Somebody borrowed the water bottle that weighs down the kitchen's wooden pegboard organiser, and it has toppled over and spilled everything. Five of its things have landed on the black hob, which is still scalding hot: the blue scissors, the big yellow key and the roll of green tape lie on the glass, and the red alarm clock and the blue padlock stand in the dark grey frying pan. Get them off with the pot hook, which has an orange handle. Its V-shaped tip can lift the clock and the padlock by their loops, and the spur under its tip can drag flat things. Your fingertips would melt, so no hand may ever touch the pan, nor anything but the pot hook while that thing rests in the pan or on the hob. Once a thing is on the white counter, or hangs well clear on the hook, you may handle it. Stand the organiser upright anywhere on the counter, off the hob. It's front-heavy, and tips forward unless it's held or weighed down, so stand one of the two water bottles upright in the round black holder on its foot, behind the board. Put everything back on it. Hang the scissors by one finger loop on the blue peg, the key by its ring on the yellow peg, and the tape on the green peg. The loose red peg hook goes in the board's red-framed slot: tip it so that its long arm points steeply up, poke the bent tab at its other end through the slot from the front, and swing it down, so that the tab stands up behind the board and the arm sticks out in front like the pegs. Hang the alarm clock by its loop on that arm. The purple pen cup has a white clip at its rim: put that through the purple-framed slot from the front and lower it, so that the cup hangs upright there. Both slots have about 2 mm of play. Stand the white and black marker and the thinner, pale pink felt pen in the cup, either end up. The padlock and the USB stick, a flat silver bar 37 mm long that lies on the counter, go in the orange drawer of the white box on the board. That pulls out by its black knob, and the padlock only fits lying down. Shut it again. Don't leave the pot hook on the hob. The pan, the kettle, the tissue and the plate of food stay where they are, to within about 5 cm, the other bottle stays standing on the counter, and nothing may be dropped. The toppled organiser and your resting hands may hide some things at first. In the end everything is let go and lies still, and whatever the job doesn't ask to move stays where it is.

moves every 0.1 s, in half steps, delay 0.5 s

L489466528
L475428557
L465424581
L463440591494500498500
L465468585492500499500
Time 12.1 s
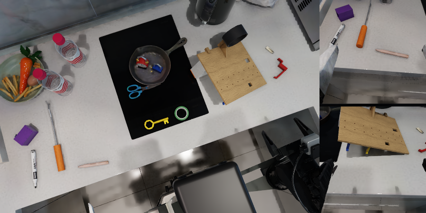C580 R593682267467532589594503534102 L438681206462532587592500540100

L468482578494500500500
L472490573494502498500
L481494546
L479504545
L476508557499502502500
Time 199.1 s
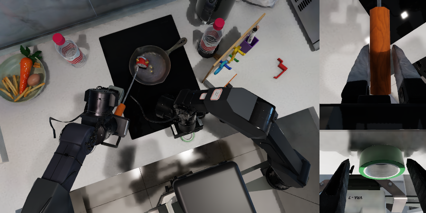C580 R528725261511594468595499532058 L469686274508596525596499472022

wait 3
R502466501
R504430502
R528422511509500510490
R546428525519502523490
R567448526519502521490
R573464528520504519490
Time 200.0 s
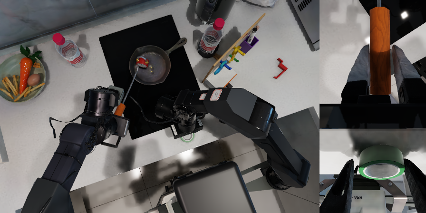C580 R528725261512594468595499532053 L469686274508596525596499472022

R564472524517504518490
R564476529518504520490
R564478535522504524490
R549482527515504515490
R545486527517504516490
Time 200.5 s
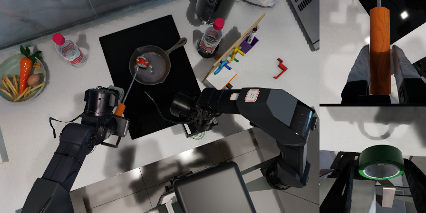C580 R537711264501597478594507533053 L469686274508596525596499472022

R547490539522504524490
R558488543525506528490
R558486548526506526490
R556490549526506526490
R554494553526508526490
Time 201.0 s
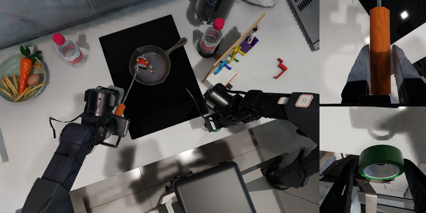C580 R549707271484598493592517535053 L469686274508596525596499472022

R553496554524508525490
R553498554524508525490
R552500558526508526490
R551504560524508525490
R549510564523508523490
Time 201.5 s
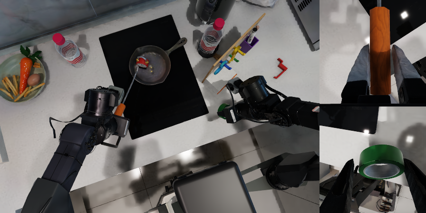C580 R560705282461591513586531540053 L469686274508596525596499472022

R547514565521508522490
R533512542512506513490
R530516543510506513490
R525512554517502518490
R530518558515504515490
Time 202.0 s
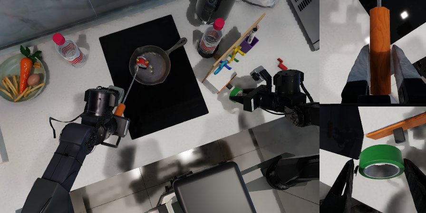C580 R570704296440573533577542547053 L469686274508596525596499472022

R520514534508504508490
R515510528506502507490
R512504533510500508490
R516508535508502508490
R513506527506502507490
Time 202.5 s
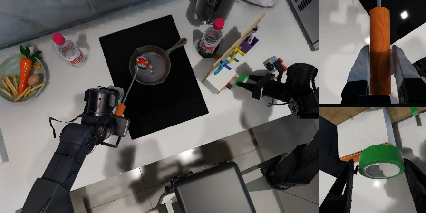C580 R576707310430557544571547552053 L469686274508596525596499472022

R511502522507502505490
R509502519505502504490
R508502516505502504490
R508500516
R508502516506500502490
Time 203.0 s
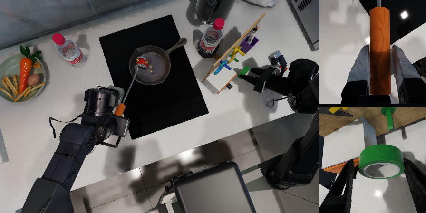C580 R579709317427549547568549554053 L469686274508596525596499472022

R508500516505500504490
R507500509
R504498506
R503494503
R503494503
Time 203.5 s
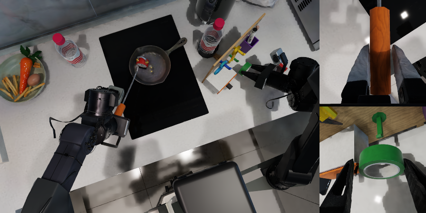C580 R581710321425544550567550556053 L469686274508596525596499472022

R503494503
R503496503
R502498501
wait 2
R492494510
R485490522503502499490
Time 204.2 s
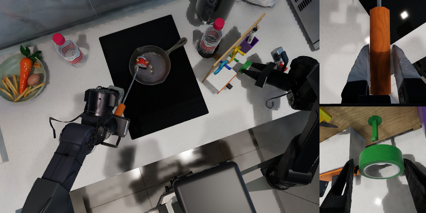C580 R581711322425543550566550556053 L469686274508596525596499472022

R478490528
R474494526
R482496517
R484500513
R484504513
R484504513
R487504510
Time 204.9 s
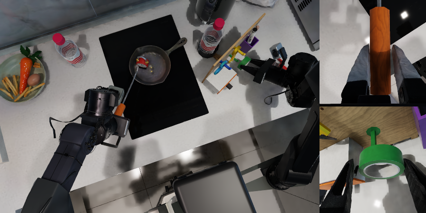C580 R579710326426543552567549556053 L469686274508596525596499472022

R491508507
R491512507
R491514507
R491512507
R494506504
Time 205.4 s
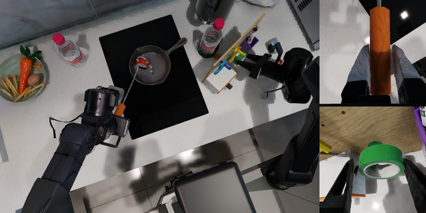C580 R576709330425542552567548557053 L469686274508596525596499472022

R497502501
hold
hold
R495506502
R490510504
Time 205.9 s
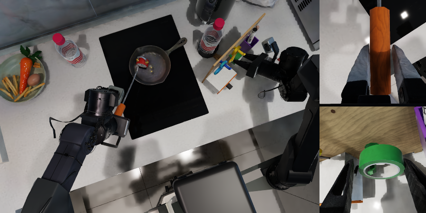C580 R574711331425542551567549556053 L469686274508596525596499472022

R490508502500500500514
R496504500500500500511
R497500501500500500509
hold
hold
hold
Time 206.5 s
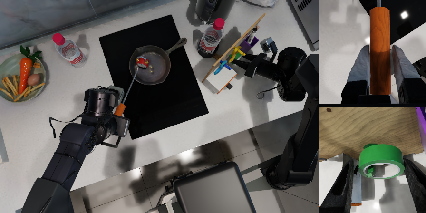C580 R574713332426542552567549556053 L469686274508596525596499472022

R522500479
R542500457
R549502455
R548496462497510497500
R550486462498514495500
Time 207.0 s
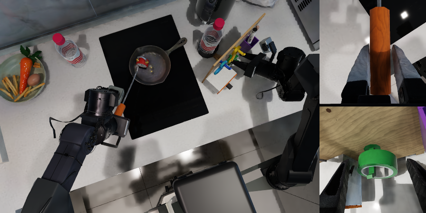C580 R573713332425542552567549556063 L469686274508596525596499472022

R547476476498524490500
R541472491497534486500
R532470496498536484500
R528474496497534486500
R526482495497534486500
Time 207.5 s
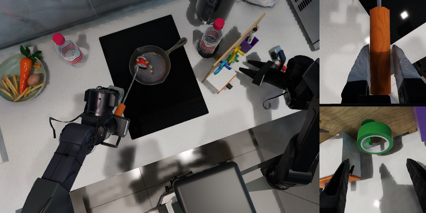C580 R582713324427544553569549554063 L469686274508596525596499472022

R528488494497534486500
R526494494496534488495
R526496495496534488495
R524498495495534485500
R526498495495534485500
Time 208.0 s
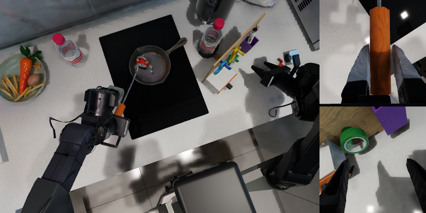C580 R592707323453552571587540529063 L469686274508596525596499472022

R524500495496532488500
R526504495496532488500
R525506497495534485500
R525506497495534485500
R522508500497532486500
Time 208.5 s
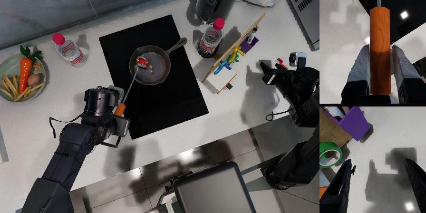C580 R601705323486559580596528496059 L469686274508596525596499472022

R524514499496532488500
R522520500496530488495
R520526499496526490495
R513524499495520491500
R512520498495516491500
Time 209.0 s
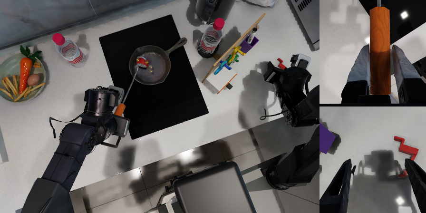C580 R609706321521561577592514464059 L469686274508596525596499472022

R509514499498512495500
R509514499497510497500
R509514499498512495500
R509514499498512495500
R507516499497510497500
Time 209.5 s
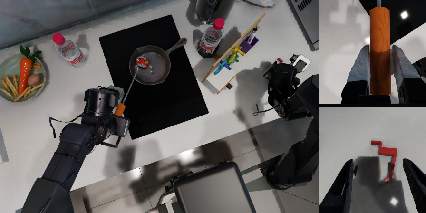C580 R615710321545559567581505442054 L469686274508596525596499472022

R504510500497506497500
R500504500
hold
hold
hold
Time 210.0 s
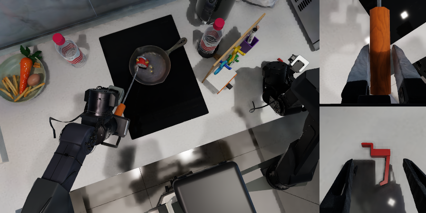C580 R618713321554557561574501433054 L469686274508596525596499472022

R506522507
R510536513
R511540509
R511532509
R511526511
R511522511
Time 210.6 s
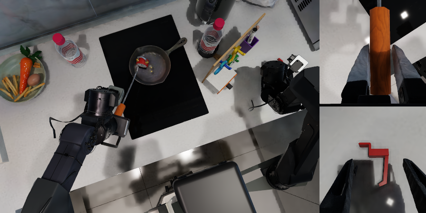C580 R618714321556557560573500432054 L469686274508596525596499472022

R510518508
R507512505
R507510505
R508510508
R510510508
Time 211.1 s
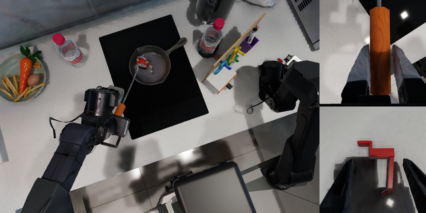C580 R620722324556558560573499432054 L469686274508596525596499472022

R510510508
R507506505500498500460
R504502502500498500460
R503500499500500500461
R503500499500500500467
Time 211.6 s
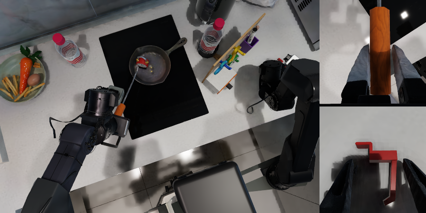C580 R621725325556558560573499432054 L469686274508596525596499472022

R503500499500500500467
R503500499500500500467
hold
hold
hold
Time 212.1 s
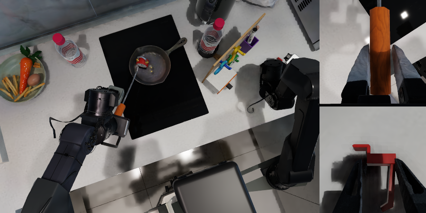C580 R622725326555557560574500433034 L469686274508596525596499472022

hold
R501468498499500502490
R501436498498500506490
R502442494494500515490
R504466491489498526490
R508486482483500530490
R513490479483502530490
R512490481485502531490
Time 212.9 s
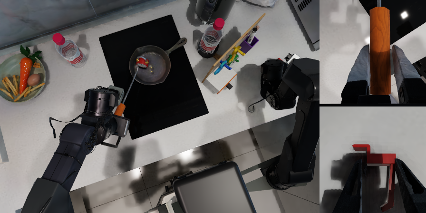C580 R622724325555560559574498433034 L469686274508596525596499472022

R512492481485502531490
R512492481483500530490
R512492481483500530490
R512492481483502530490
R513492479481502529490
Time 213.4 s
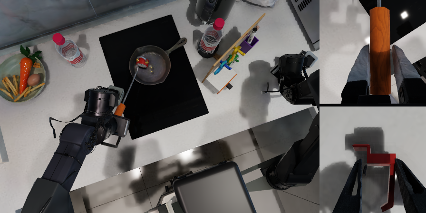C580 R622719320536579550575507434034 L469686274508596525596499472022

R512492481481500529490
R514494482483500530490
R515498480481502529490
R514500477479502530490
R510498480481500531490
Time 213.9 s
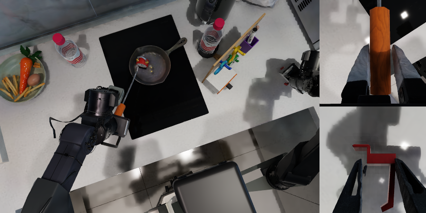C580 R623719314510593536572518433034 L469686274508596525596499472022

R512496481481502531490
R511498479481502531490
R511498479481500531490
R511500479478500532490
R511500479478502532490
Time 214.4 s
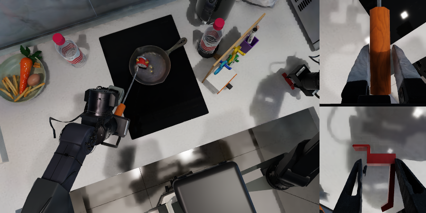C580 R624717309483596520567526430034 L469686274508596525596499472022

R511500479480502533490
R511498479480500533490
R509510484483500525490
R506522490487502516490
R502520494492500510490
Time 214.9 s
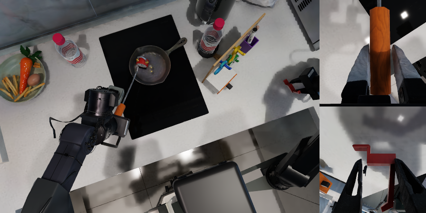C580 R626717303456590503560532427034 L469686274508596525596499472022

R501516498496500505490
R500514500
R500514500
R499514502
R499514502
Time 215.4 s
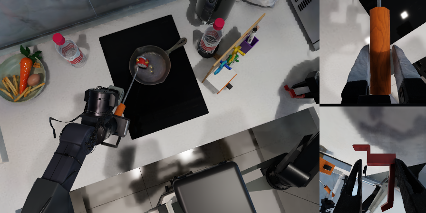C580 R627719298438578491553534422034 L469686274508596525596499472022

R498512499
R496506498499500502519
R498504499500500500519
R498504499498500499516
hold
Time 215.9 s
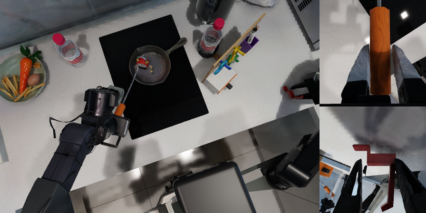C580 R628722298437577491553534422034 L469686274508596525596499472022

hold
hold
hold
hold
hold
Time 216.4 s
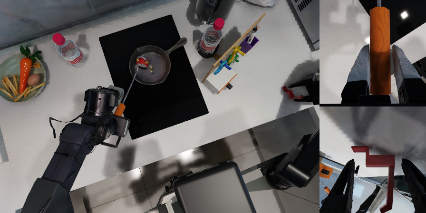C580 R628723298437577492552534422051 L469686274508596525596499472022

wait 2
R516470502
R531438504
R534440506506494496500
R528454505510486491500
R512478503513476490500
R502490501518470488500
R494496500518468488500
R492496499518468488500
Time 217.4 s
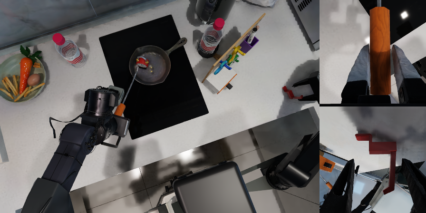C580 R630717298436576490553534422051 L469686274508596525596499472022

R492498499518468488500
R494498500518468488500
R492498499518468488500
R492498499516468487500
R493496497516468487496
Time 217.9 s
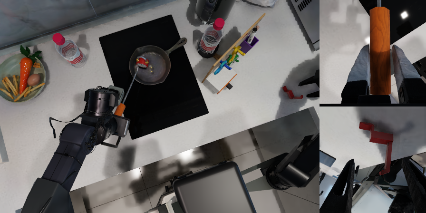C580 R633713299446583487572537441051 L469686274508596525596499472022

R494496500519468486500
R494498500519468486500
R492498499518468488500
R493498497518468488500
R493496497516468487500
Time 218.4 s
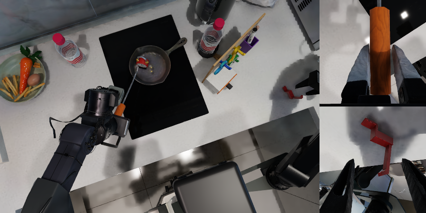C580 R631713299459590487589535470051 L469686274508596525596499472022

R493496497516468487500
R492498499518468488500
R493498497518468488500
R493496497518468488500
R493496497518468488495
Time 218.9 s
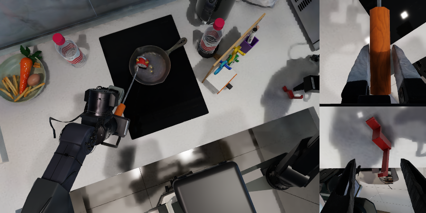C580 R630712299473596492596527502048 L469686274508596525596499472022

R492498499516468487495
R492498499516468487500
R492498499518468488500
R497498497512482492500
R499500497503496497500
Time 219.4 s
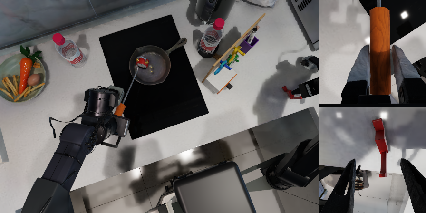C580 R629712299485599502593514534047 L469686274508596525596499472022

R501500498
hold
hold
R503524497
R505542498
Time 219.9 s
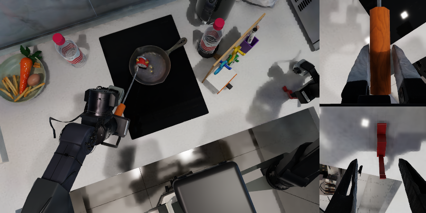C580 R627711299492599511584500554044 L469686274508596525596499472022

R503544493
R500538494
R502532496
R502526496
R502522496
R501514498
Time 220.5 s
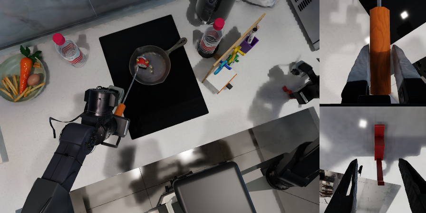C580 R628716299493599513583499555044 L469686274508596525596499472022

R498514499
R498514499
R498516499
R498516499
R498512499498500499460
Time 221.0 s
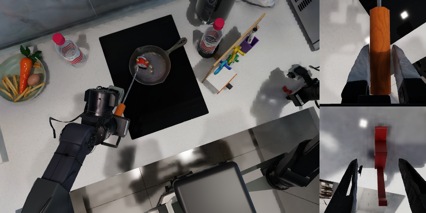C580 R629722299493599512583499555044 L469686274508596525596499472022

R499506497498500499460
R500502500500500500471
R500500500500500500487
R500500500500500500487
R501500498500502500487
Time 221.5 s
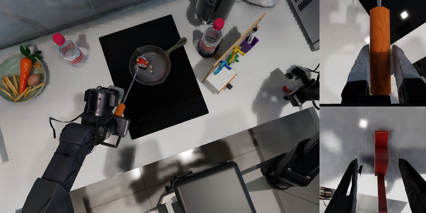C580 R629725299493599512584499555036 L469686274508596525596499472022

hold
hold
hold
hold
R497464501
R497428501
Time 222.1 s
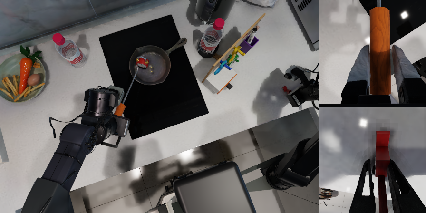C580 R628726299493599512584499555014 L469686274508596525596499472022

R477414525508496501490
R456420544514492503490
R440440545512490507490
R441452543510490506490
R442458541510492506490
R463474528507494503490
R463472526507492503490
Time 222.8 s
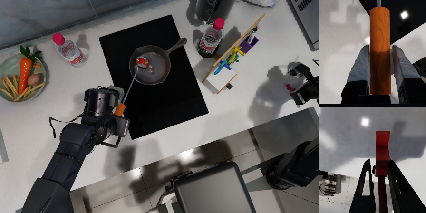C580 R625715299492599511584501555014 L469686274508596525596499472022

R453466530508494506490
R443460539510492506490
R440456540510490506490
R440458540510490506490
R440458540512492507490
